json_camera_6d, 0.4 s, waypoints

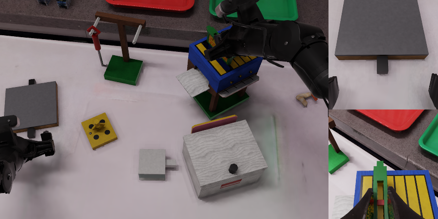R 123 -156 699, -39 -25 89, 86 -44 26, 15. L -331 73 776, -13 -23 96, 98 -16 10, 99. Camera 752, 0 -51 -86
{"right": {"position": [0.123, -0.156, 0.699], "rotation": [-0.322, -0.866, -0.383, 0.862, -0.435, 0.260], "gripper": 0.015}, "left": {"position": [-0.331, 0.073, 0.776], "rotation": [-0.132, -0.960, -0.247, 0.983, -0.160, 0.095], "gripper": 0.099}}

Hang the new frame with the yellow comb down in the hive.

{"right": {"position": [0.121, -0.152, 0.702], "rotation": [-0.324, -0.868, -0.377, 0.859, -0.437, 0.268], "gripper": 0.000}, "left": {"position": [-0.331, 0.073, 0.776], "rotation": [-0.133, -0.960, -0.248, 0.982, -0.161, 0.096], "gripper": 0.058}}
